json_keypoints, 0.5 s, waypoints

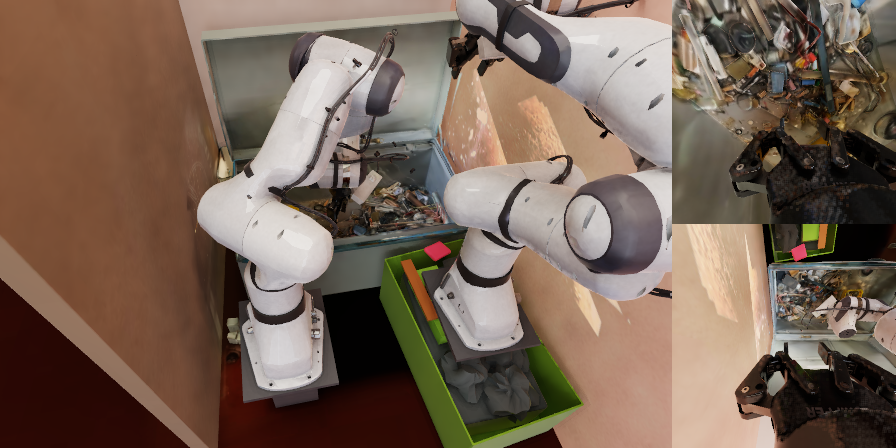R 308 -249 662, 34 -1 -94, 0 100 -1, 56. L 443 14 97, -4 7 -100, -79 61 7, 60. Camera -468 189 1138, 64 -12 -76, -19 -98 -1
{"right": {"points": [267.9, -248.5, 774.7, 308.3, -287.2, 661.9, 308.3, -211.0, 661.5]}, "left": {"points": [447.9, 5.9, 216.5, 411.8, 38.2, 99.6, 474.8, -10.8, 94.0]}}

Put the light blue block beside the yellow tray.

{"right": {"points": [268.0, -248.5, 774.8, 308.5, -287.1, 662.1, 308.4, -211.0, 661.6]}, "left": {"points": [451.1, -40.7, 204.5, 413.8, -9.9, 87.6, 471.5, -64.8, 82.0]}}
